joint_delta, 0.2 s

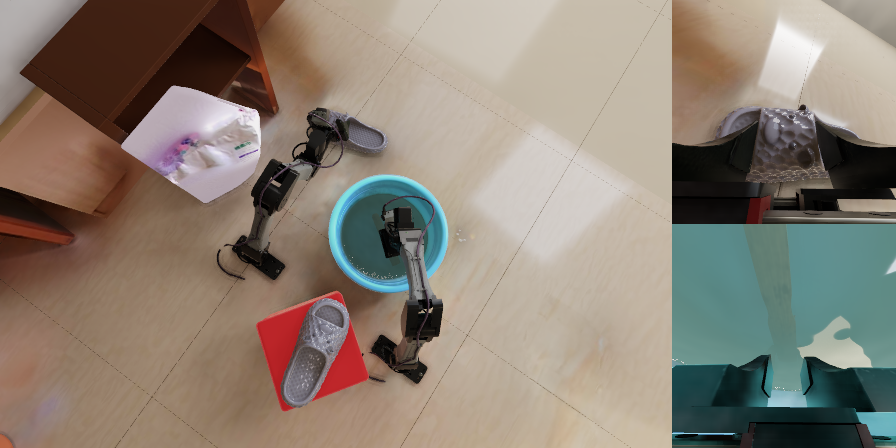R joints 37 120 91 -57 -6 -13, 296 -78 39, 0 13 -99, 77 -64 -8, 34. L joints 4 127 65 54 -9 -21, 581 369 72, 96 23 -15, 26 -90 34, 86. Camera 67 30 1341, 15 9 -99, 58 -82 1

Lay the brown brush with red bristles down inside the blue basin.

R500500500500500500466 L499501500497502498501
